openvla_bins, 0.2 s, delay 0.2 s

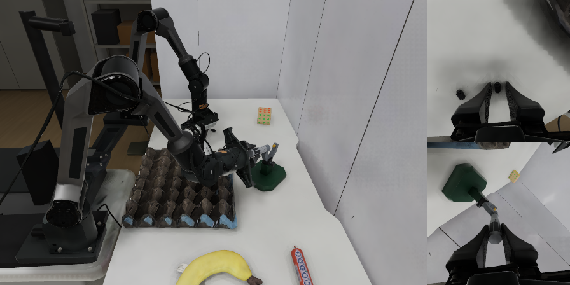R 111 29 765, 64 -14 76, -37 -92 13, 24. L -53 -23 1084, -1 83 56, -79 34 -51, 27. Camera 598, 0 -83 -56

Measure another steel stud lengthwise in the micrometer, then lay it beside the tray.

128 128 128 128 128 128 44 128 128 128 128 128 128 1
